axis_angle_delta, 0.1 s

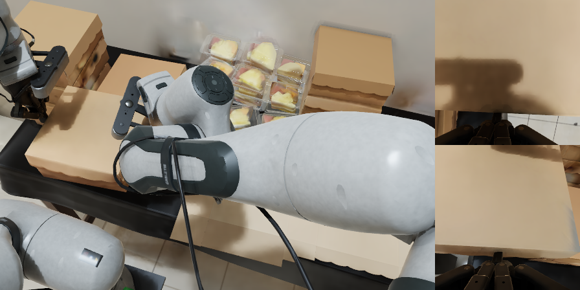R 293 294 268, 12 54 -83, 98 8 19, 0. L 274 529 291, -7 -3 -100, -99 -15 7, 0. Camera -98 -5 954, 53 16 -83, 29 -96 0

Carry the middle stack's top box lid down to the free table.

right position: -2.3 0.2 -4.3; rotation: 0.59 -0.11 -0.80 2.4; gripper: 0.0
left position: -1.8 -1.9 -5.9; rotation: -0.42 -0.15 -0.90 4.8
